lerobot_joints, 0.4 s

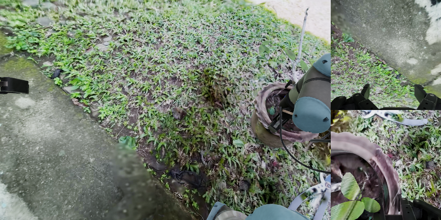R joints 58 -98 121 -109 -89 -75, 394 -390 158, -5 5 -100, -69 72 8, 28. L joints 71 -126 111 -102 -81 -16, 375 361 419, 47 0 -88, 1 100 1, 87. Camera 66 1 884, 48 -2 -88, -1 -100 2
{"right_j1.pos": 58.0, "right_j2.pos": -98.3, "right_j3.pos": 121.5, "right_j4.pos": -109.0, "right_j5.pos": -89.1, "right_j6.pos": -75.5, "right_grip.pos": 32, "left_j1.pos": 71.5, "left_j2.pos": -125.6, "left_j3.pos": 111.4, "left_j4.pos": -102.2, "left_j5.pos": -81.4, "left_j6.pos": -15.6, "left_grip.pos": 100}

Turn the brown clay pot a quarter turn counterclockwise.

{"right_j1.pos": 53.3, "right_j2.pos": -101.4, "right_j3.pos": 123.6, "right_j4.pos": -108.2, "right_j5.pos": -90.3, "right_j6.pos": -94.0, "right_grip.pos": 0, "left_j1.pos": 71.5, "left_j2.pos": -125.6, "left_j3.pos": 111.4, "left_j4.pos": -102.2, "left_j5.pos": -81.4, "left_j6.pos": -15.6, "left_grip.pos": 100}
